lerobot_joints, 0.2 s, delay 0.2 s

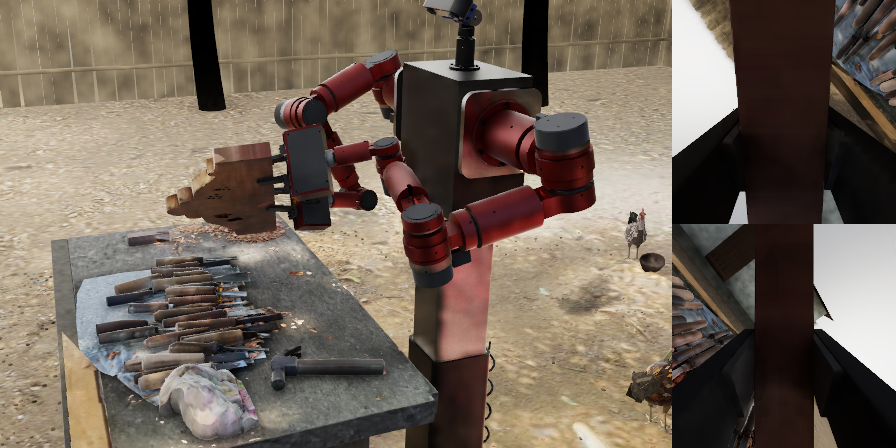R joints -21 107 95 94 5 -125 -66, 419 -169 268, 98 13 16, -6 -56 82, 32. L joints 14 95 -3 -97 -2 77 42, 486 8 392, 87 -43 -24, 6 56 -82, 32. Camera 910 1612 876, -33 -88 -34, -94 35 0
{"right_j1.pos": -21.4, "right_j2.pos": 107.2, "right_j3.pos": 95.4, "right_j4.pos": 94.4, "right_j5.pos": 5.0, "right_j6.pos": -125.5, "right_j7.pos": -65.8, "right_grip.pos": 42, "left_j1.pos": 14.3, "left_j2.pos": 95.1, "left_j3.pos": -3.4, "left_j4.pos": -96.8, "left_j5.pos": -2.0, "left_j6.pos": 76.7, "left_j7.pos": 41.8, "left_grip.pos": 42}

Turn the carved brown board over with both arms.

{"right_j1.pos": -19.7, "right_j2.pos": 106.5, "right_j3.pos": 98.3, "right_j4.pos": 94.9, "right_j5.pos": 4.9, "right_j6.pos": -124.5, "right_j7.pos": -64.0, "right_grip.pos": 0, "left_j1.pos": 8.8, "left_j2.pos": 97.5, "left_j3.pos": -5.6, "left_j4.pos": -93.1, "left_j5.pos": -9.6, "left_j6.pos": 76.2, "left_j7.pos": 46.9, "left_grip.pos": 0}
